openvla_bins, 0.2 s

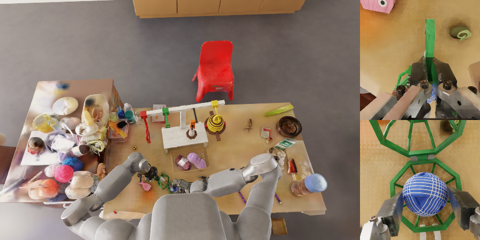R -34 430 1358, -45 23 86, 38 -82 42, 55. L -139 379 1358, 30 54 78, 39 -82 42, 8. Camera 1451, -1 -46 -89

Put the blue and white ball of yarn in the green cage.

128 128 129 128 129 130 203 128 128 128 128 128 128 0
